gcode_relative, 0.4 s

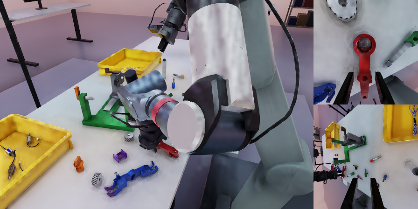R 291 -272 207, 25 56 -79, 1 -82 -58, 25. L 117 180 32, -10 -26 -96, -26 -92 28, 45. Camera -87 676 538, 33 -77 -54, -92 -39 -1

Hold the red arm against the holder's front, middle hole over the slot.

T1 G91 G1 X0.0 Y0.0 Z0.0 A0.0 B0.0 C0.0 S25.5
T2 G91 G1 X0.1 Y-0.2 Z-0.8 A-0.1 B0.1 C0.0 S0.0
